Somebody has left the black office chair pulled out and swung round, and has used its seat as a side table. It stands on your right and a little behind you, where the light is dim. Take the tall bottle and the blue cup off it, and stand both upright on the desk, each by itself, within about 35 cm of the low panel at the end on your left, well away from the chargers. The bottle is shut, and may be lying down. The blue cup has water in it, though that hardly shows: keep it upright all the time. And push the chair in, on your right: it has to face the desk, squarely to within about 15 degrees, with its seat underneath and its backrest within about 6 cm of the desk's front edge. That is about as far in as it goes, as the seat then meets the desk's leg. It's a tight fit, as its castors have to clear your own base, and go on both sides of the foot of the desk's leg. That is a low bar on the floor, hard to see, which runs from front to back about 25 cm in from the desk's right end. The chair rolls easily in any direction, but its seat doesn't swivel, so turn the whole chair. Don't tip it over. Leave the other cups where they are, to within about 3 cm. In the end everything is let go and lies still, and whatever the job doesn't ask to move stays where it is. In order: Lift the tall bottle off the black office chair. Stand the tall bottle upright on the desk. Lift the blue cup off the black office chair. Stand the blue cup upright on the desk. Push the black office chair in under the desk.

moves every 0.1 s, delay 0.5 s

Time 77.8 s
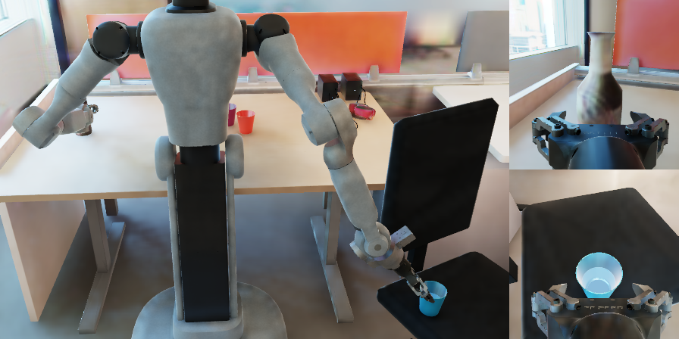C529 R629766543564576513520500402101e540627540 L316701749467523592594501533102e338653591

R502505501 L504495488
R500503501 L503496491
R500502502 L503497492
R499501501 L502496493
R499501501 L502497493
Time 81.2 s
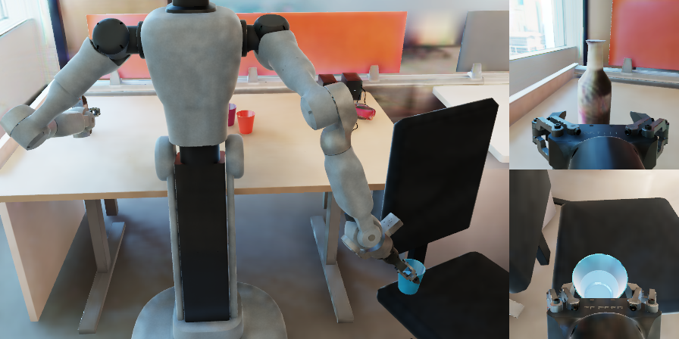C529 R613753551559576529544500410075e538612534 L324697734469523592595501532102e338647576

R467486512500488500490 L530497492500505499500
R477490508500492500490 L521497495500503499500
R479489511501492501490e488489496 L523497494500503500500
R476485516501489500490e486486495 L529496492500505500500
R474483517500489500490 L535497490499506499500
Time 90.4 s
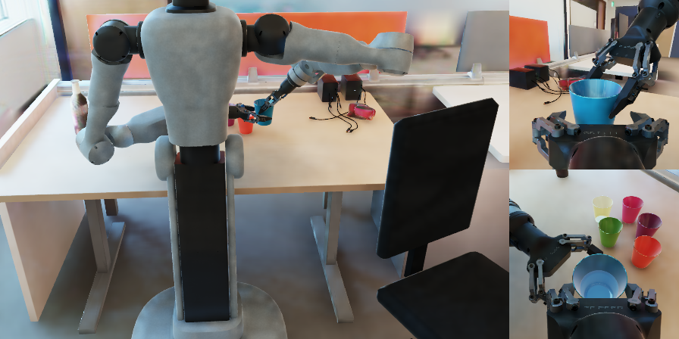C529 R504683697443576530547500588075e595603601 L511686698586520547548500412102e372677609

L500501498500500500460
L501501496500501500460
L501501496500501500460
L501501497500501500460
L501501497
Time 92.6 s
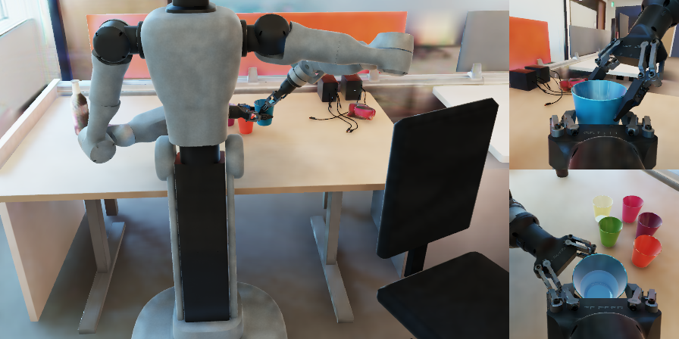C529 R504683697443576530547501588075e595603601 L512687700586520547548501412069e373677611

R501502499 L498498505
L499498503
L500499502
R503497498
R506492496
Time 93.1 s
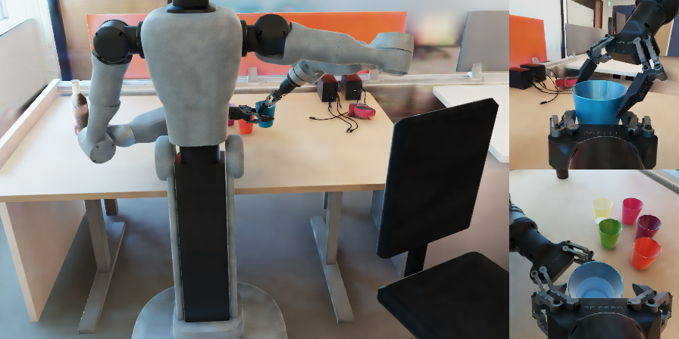C529 R504682697442576531547500588101e595603601 L513688698587520545546500411069e373677611

R513485497500500499500 L497499502
R517480496 L493499504
R523477504500498496500 L487499506
R527478510498497494500e503492509 L483499507499499500490
R521483512499498495500 L486499506
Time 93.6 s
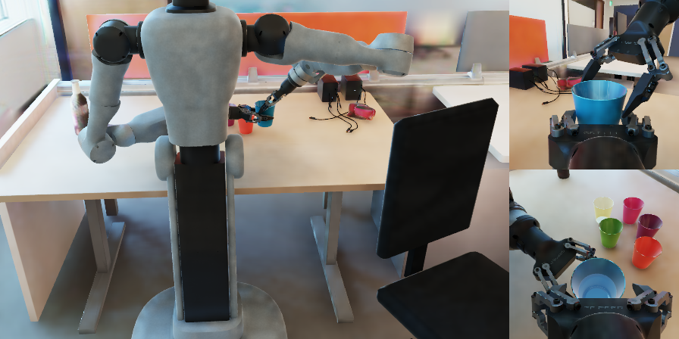C529 R505682696442576530547500588101e594604599 L513688698587520546547501412069e372677611

R521489516499498493500 L483500504500498500490
R523491520497496491500 L476501503500497500490
R525488526498495490500 L473500504499497500490
R525489528498495490500 L473498503500496500490
R525491529497495490500 L471498501500494500490
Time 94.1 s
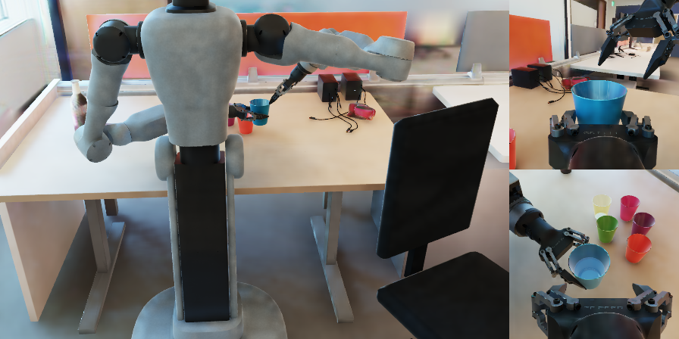C529 R516672698446580527543499590101e594604598 L507687702586520547548500412069e368675611

R525491530497495489500 L470500499499493500490
R517493521498497493500 L481499499500496500490
R516493521498497493500 L479499498500495500490
R521494524497495491500 L471499498500493500490
R524491530497495490500 L466500496500492500490
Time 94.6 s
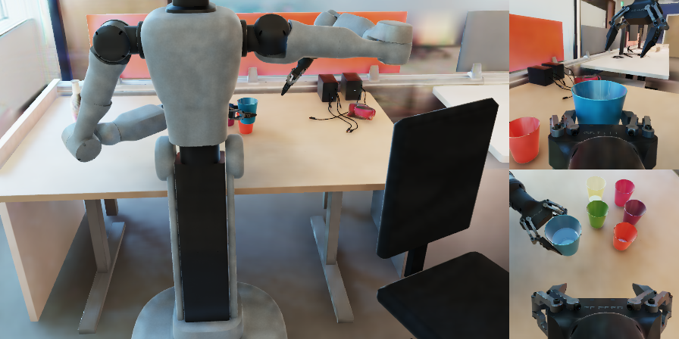C529 R527668709459589517534498594101e596596614 L493687704582521553554500416069e361672605

R517494521498497493500 L479498497500495500490
R517494519498497493500 L478499497500495500490
R522493520496496491500 L469499498500492500490
R525490525497497490500 L464502496499491500490
R524489517496500491500e487472524 L466499496500491500490
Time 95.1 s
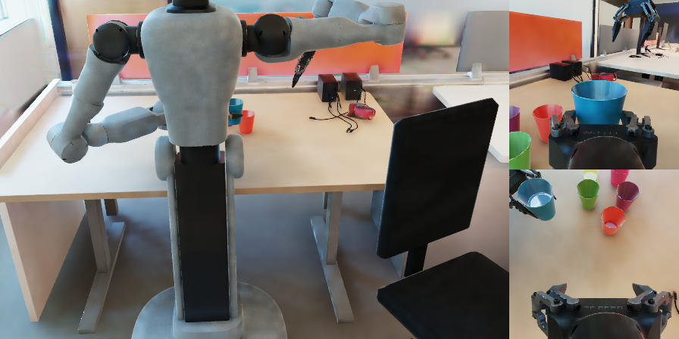C529 R537664721473596510526497597101e594587631 L479687703575521563564500423069e354667595

R523488508495502492500e488470518 L465499497500491500490
R524487504495502492500 L466499496500492500490
R522486496494505494500 L465499497500492500490
R520486488494507495500 L464499497499491500490
R519485485495508496500e494477496 L465500497499491501490
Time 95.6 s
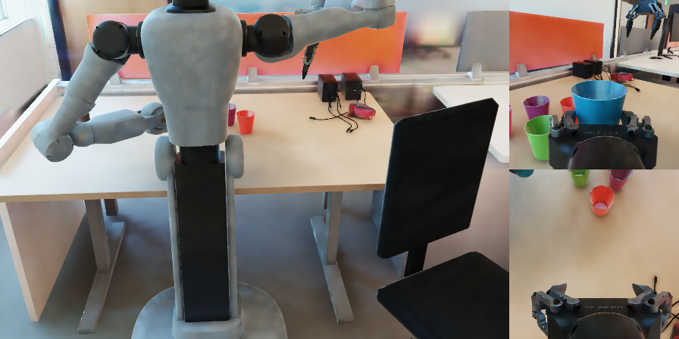C529 R547661730487599503521499598101e590578644 L463687703565521573574500433069e348660584

R518485481494509497500e494474492 L466499496500491500490
R522484477493511496500 L465499497500491500490
R520483476494511497500 L466501496500492500490
R519484476494511497500 L465499497500492500490e497482481
R520483474493511496500e483461492 L464501497499491501490e499482481
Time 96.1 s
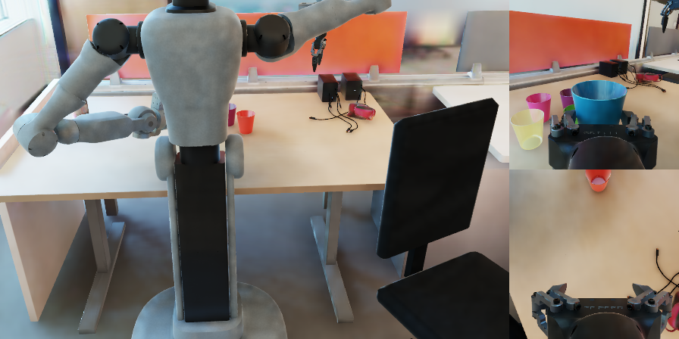C529 R557654727496600494530507595101e586568647 L445687701552521583584500446069e342650574

R521483475493511496500 L465499498500491500490
R522483475494511496500 L466499497500491500490
R521484474494512496500 L464501497500491501490
R521484475493511496500e474465499 L466500497500492500490
R520485475494511496500e473467501 L465500497499492500490
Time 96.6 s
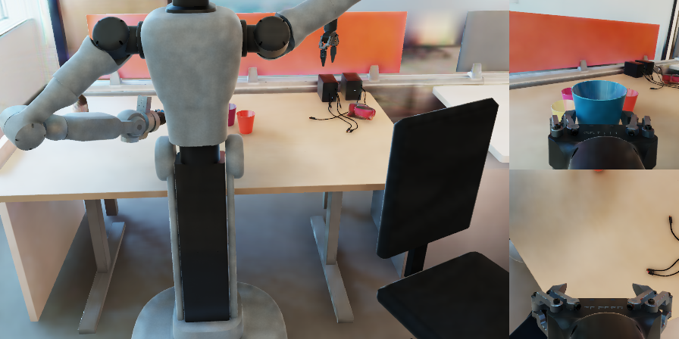C529 R566646715499598481548517586101e581554642 L426687700538521590592500461069e340640565

R522485474494512495500 L464500497499491501490
R519486474494512496500 L466499497500491501490e505488486
R517489475496512497500 L466500497500491500490
R517491474497512497500 L464501498500491500490
R515493474497512498500e485486495 L464501498500492500490
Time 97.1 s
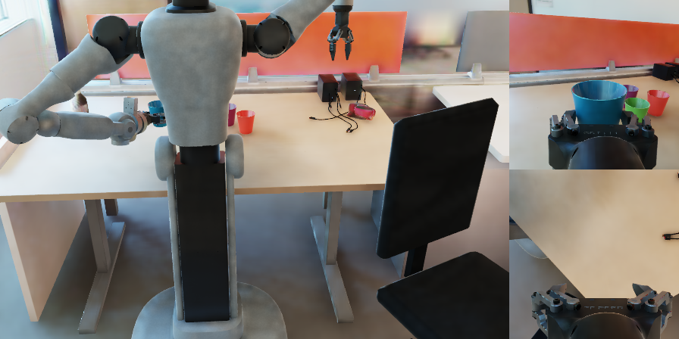C529 R576639703500596471565522573101e572539640 L407686699523521595597500477069e339632558

R514495474498513498500e486486494 L464504498500492500490
R515497473499513497500 L464506499499492501490
R513499473500513497500 L465507500499492501490
R510500474500513498500e489489490 L466507502500493500490e506500494
R510500474500513499500e486488494 L465510502500494500490
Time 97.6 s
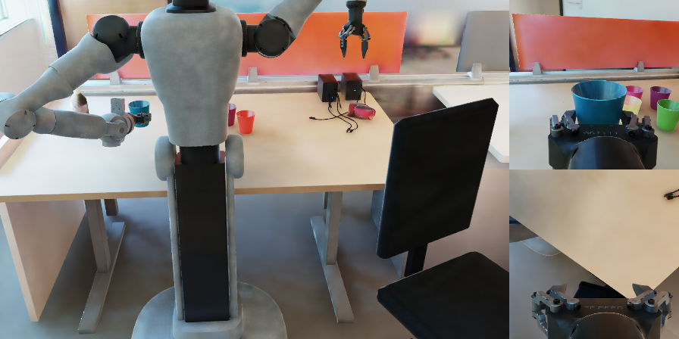C529 R584634691497593464580524555101e564530637 L389686698507521598600500493069e341627552

R513499473500512497500 L466511502499494501490
R512500474500513497500 L467513504499495501490
R510500474500513498500e489491495 L467514506500496500490
R512500473500513498500e487491499 L466515506500496501490
R513500473500513498500 L466515506500495501490
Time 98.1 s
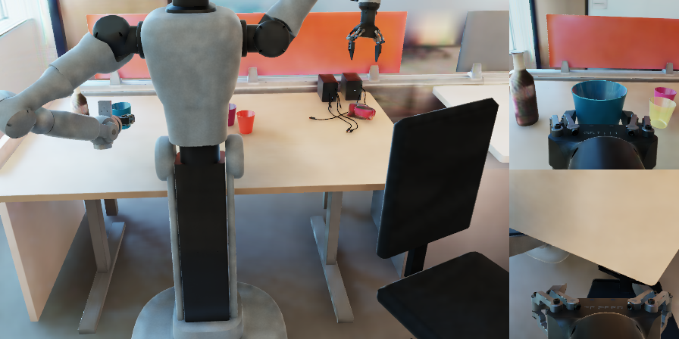C529 R591633678493593465592520535101e559525632 L371688698494521598600500506069e342625550

R512500473500513498500 L466515506500495501490
R511500474500513498500e489493501 L466514506500496501490
R512499473500513497500e488494504 L466515506499496501490
R513500472500513497500 L466515507499496501490e503511505
R511500473500513498500 L467514507500496500490e504513505
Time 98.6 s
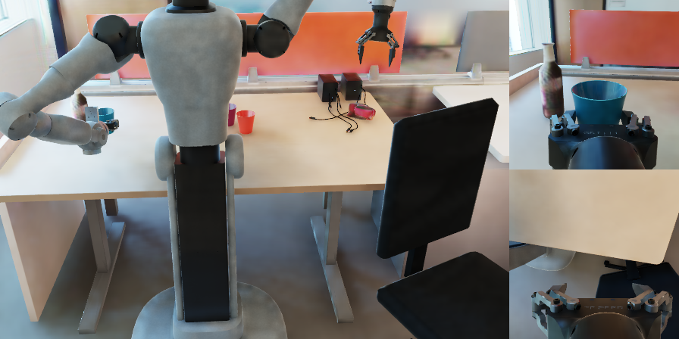C529 R598633666489594468598516513101e555521629 L354695700485521597599500515069e342627551

R511500474500513498500e494497505 L465515506500495500490
R512500472500514498500e493498509 L465517506500495501490
R512500473499513498500 L469515505500496501490
R514500471500514497500 L473518504499497500490
R515500469501516497500e499501506 L475522504499497500490
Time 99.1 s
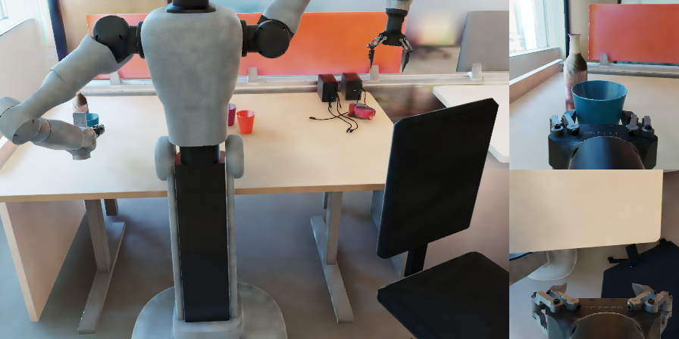C529 R604633654486595472599512490101e551519628 L337702703478521595597500523069e342632555

R511500475500512498500e497502516 L481517503
R513499472499512498500 L487517501499498501490
R515499471500515497500 L490518501
R512500475500513498500e503505512 L493515500
R510501477501512498500e504506518 L496513498
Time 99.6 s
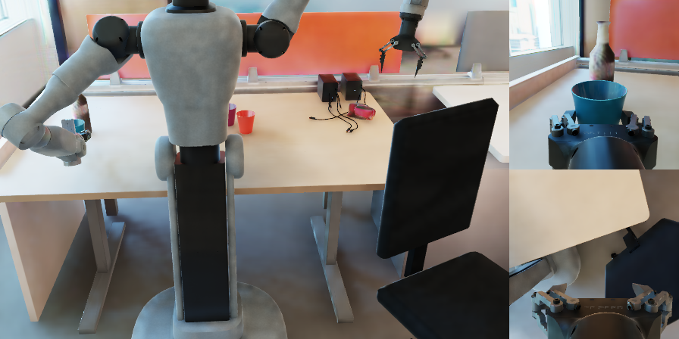C529 R610634641482596478593509465101e550518629 L322710706471521593596500530069e343638559

R514500468499515497500 L500512499
R512500472499512498500 L501510499
R512500476500512498500e510509511 L500506499
R514500473501515497500e512512515 L500504500
R511499472499512498500 L500503500e505505499
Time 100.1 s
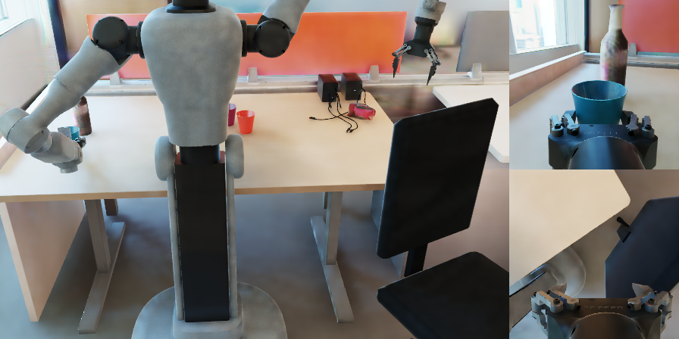C529 R617634630481597483584506446101e552520633 L317716706469521593595501531069e344642562

R510500476499511499500 L501503499e505504498
R511500479500512498500e514514511 L500503498
R510500478500511498500e514516516 L500503498
R506499482499507499500 L500503498
R506500487500505499500 L500503499
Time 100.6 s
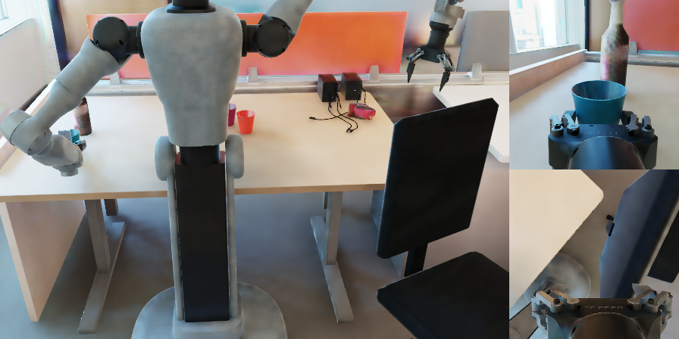C529 R624634616482597487569503427101e556524638 L318719707469521593595501531069e344644563

R506500490500505499500e509512510 L500503499
R505500490500506499500e510514514 L500502499
R504500488499505499500 L500502499
R503500491500504500500 L500502499
R502500495
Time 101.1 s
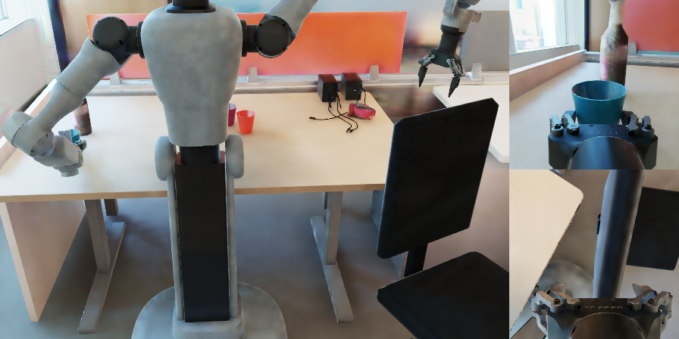C529 R629634608483598490557502418101e561529641 L318719707469521593595501531069e345645562

R503500495500502499500e505508508
R503500494500503499500e505509509
R502500492499503500500
R501500496
hold
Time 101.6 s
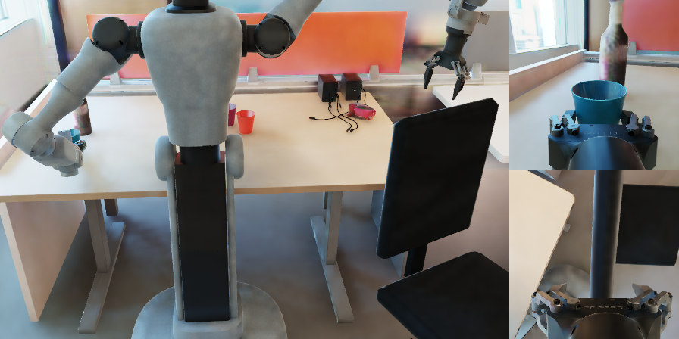C529 R631634604483598492550502414101e565533643 L318719707469521593595501531069e345645562

hold
hold
R499506500499501502500 L500501500500500499534
R497512500498501504500 L500501500500500499534
R496525499497500506500 L500498500501500500529
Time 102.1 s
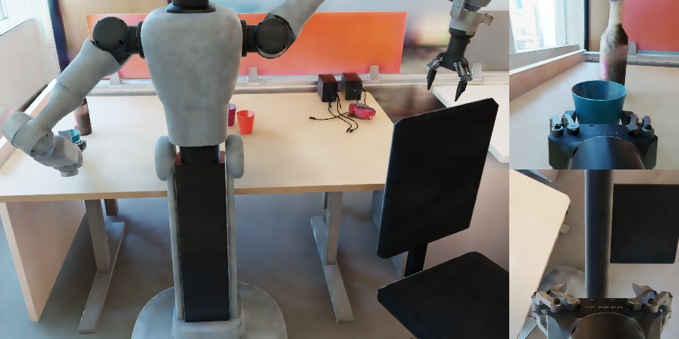C529 R632634602483598493548502412101e567536645 L318719707469521593595501531069e346645562

R496534499497500506500 L500494503502500500511
R497523499498500504500e511518508 L500495503
R498522500e508516509 L503495493
R500528499 L505493486
R497524499 L503497487
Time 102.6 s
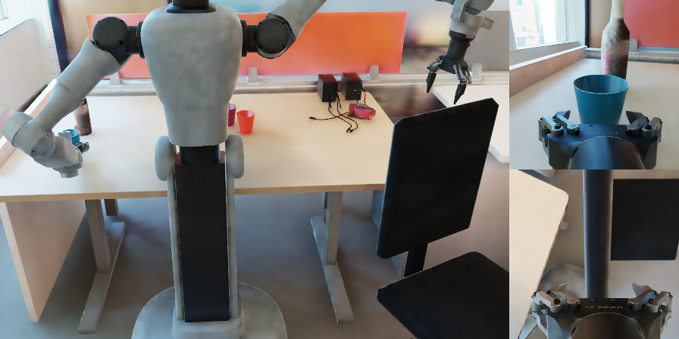C529 R631639602479597490547501411101e569539645 L318721706469522593595501531100e346645562

R496514500 L503495486
R500508500e502509508 L504494482
R499508501e503510509 L505496481
R498507498 L504496485e510496486
R498506500 L502495489e511498488
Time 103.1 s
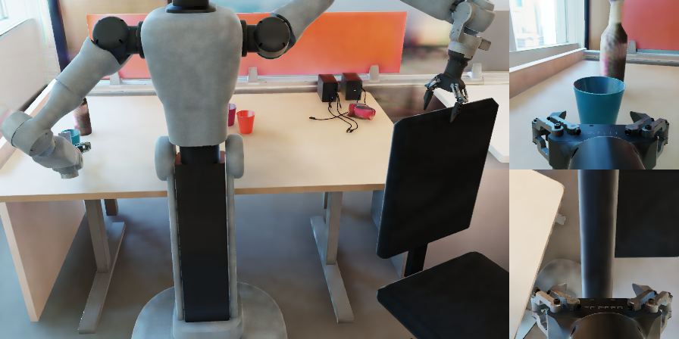C529 R630652601475596489546502411101e574546648 L319719702469522593595500531101e347643559

R499504500 L501497490
R499502500 L501497493
Re501506507 L502497493
Re501507508 L502497493
L502498493e509500492
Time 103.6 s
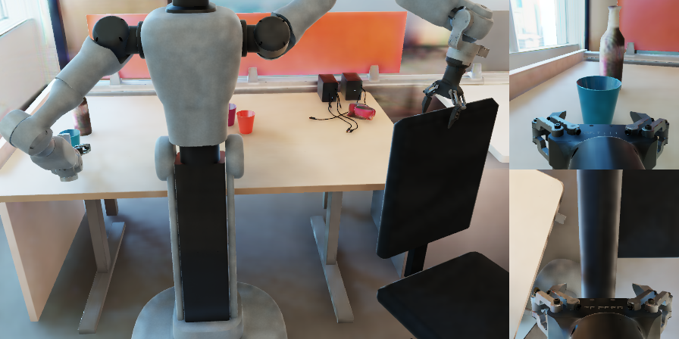C529 R630655601476596488546501411101e575549649 L321717694469521593595500531101e349639553

L502498494e510501492
R499500500500500500460 L500499497
R499500500500500500460
R500500500500500500460
R501500500500500500460
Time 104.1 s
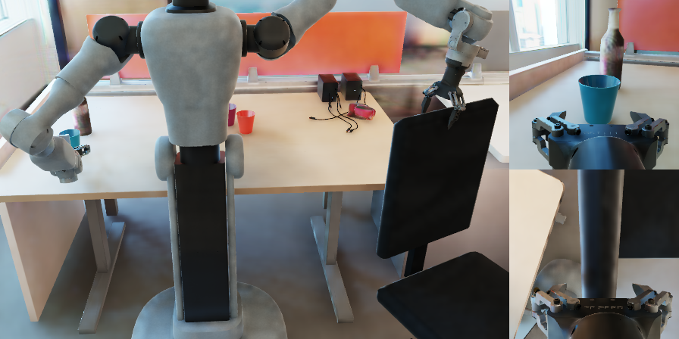C529 R630656601476596489547501411101e575550651 L322716690469521593595501531101e351638550

R500500501500500500460
R501500500500500500460
R501500499500500500460
R501500500500500500460
R500500500500500500460
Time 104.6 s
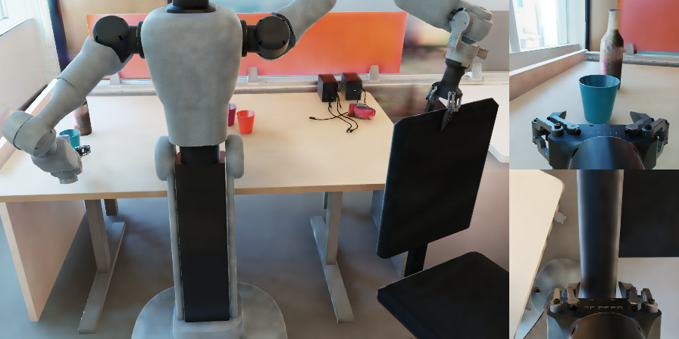C529 R629656601475596489546502411050e575550651 L323716690469521593595500531101e353638549

hold
hold
hold
hold
R500500500500499500490 L501497499
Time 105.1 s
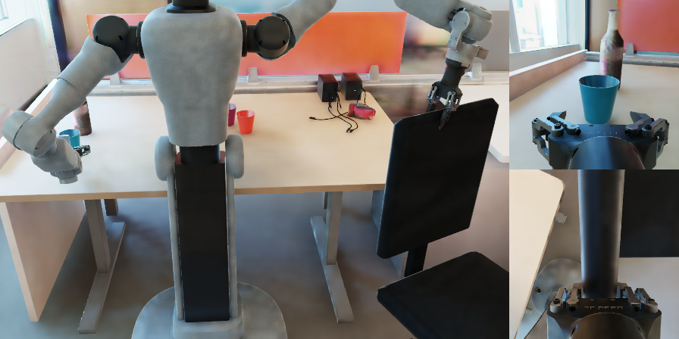C529 R630656601475596489546502411048e575550651 L323716690469521593595500531101e353638549

R500500500500498500490 L503494498
R500500499500496500490 L505489496
R500500499499494500490 L507486495
R500500498499492500490 L510480495e507489487
R500500498500491500490 L512476494e508487485
R499500496500490500490 L513472493
R498500494499488500490 L514472493
R496500488499487500490 L514472493
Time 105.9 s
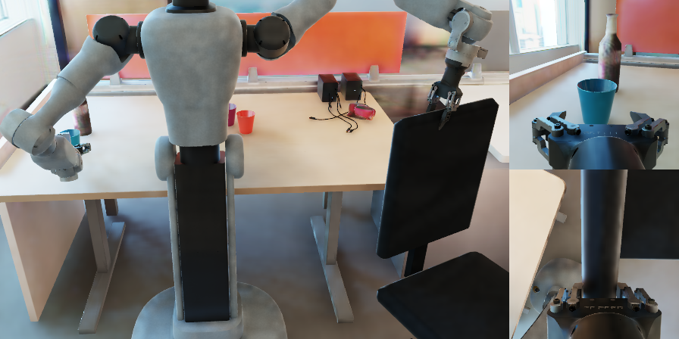C529 R630656601476596488550502413047e575550651 L324712688469521593595501531101e354635546

R493500483499486500490 L513473494
R490500476499486501460 L511477495
R488500471498487501460e497488490 L509481496
R486500466498488500460e497488487 L506488497
R485500464499488500490 L504492497
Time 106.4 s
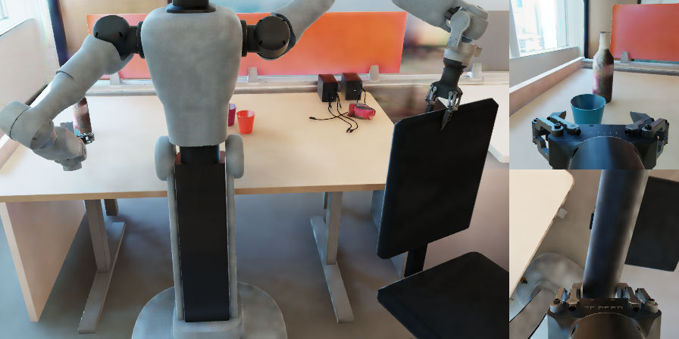C529 R630656600479597484566502425050e573548651 L331699685469521593595501531101e356627540

R489500477500494501490 L502496498
R487500477499495501490
R485500473500492501490
R485500473500492501490
R482500467499493501490
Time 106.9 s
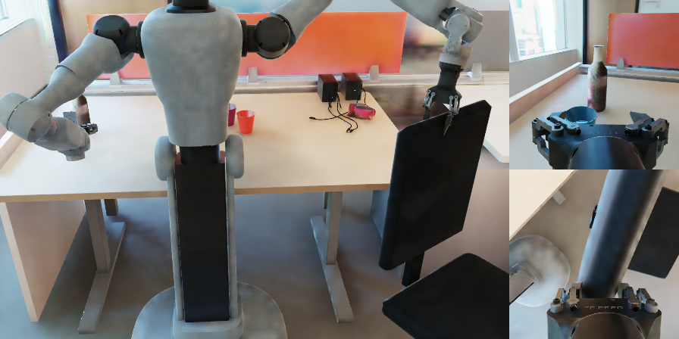C529 R625656586485597479582501443052e572544648 L335691683470521593595500531101e358621536

R480500464499492501490
R481500468499493501490
R479500469499493501490
R478500469499492501490
R480500473499493502490
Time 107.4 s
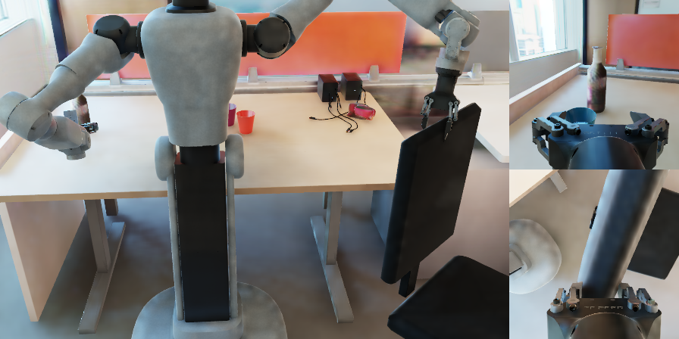C529 R621655574488597477589501455052e573543645 L335691683469521593595500531101e358620536

R479500471499492502490e503498489
R477501469500491501490e502495485
R479501474500493501490
R478501475500493501490
R476501473500490501490e500493482
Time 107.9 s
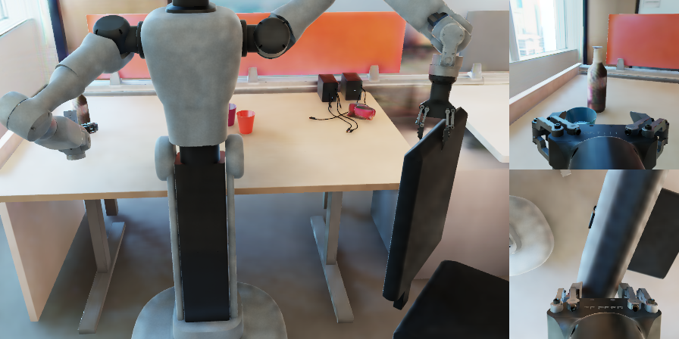C529 R614655559492596474595500469052e574543642 L335691683469521593595500531101e358620536

R478501476499493502490e496487479
R477501477500493502490
R476501475501490501490
R479501477501492501490e497491478
R477501474500493502490e493485471
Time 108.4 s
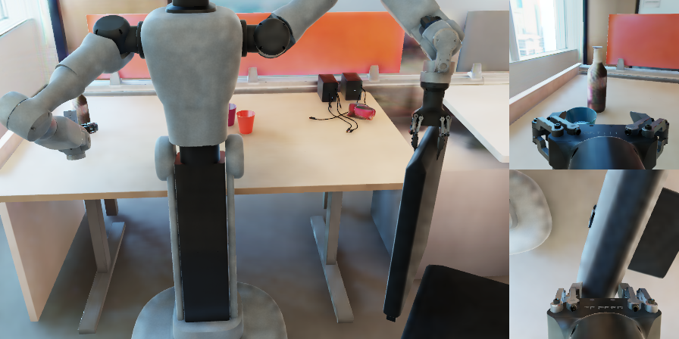C529 R606655545497596473599499488052e576543636 L335691683469521593595500531101e358620536

R476502474501491501490
R479501478500493501490
R477501476500493501490e487484469
R476501473500490501490e479476458
R479502477500493501490
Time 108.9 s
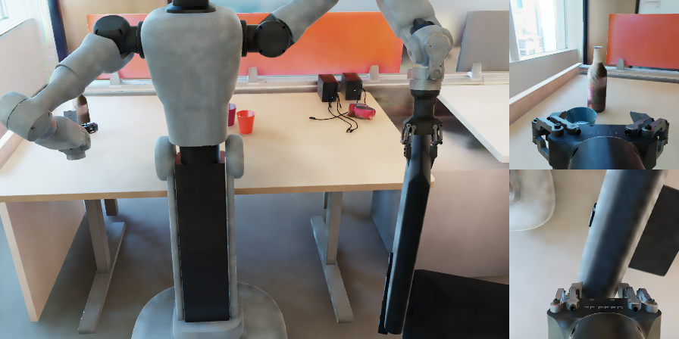C529 R598655532501596472600501504053e575539626 L335691683469521593595500531101e358620536

R478502477500493501490
R477501474501490501490e472481457
R480502477500493501490e468480458
R480502476500493500490
R478502474501490500490
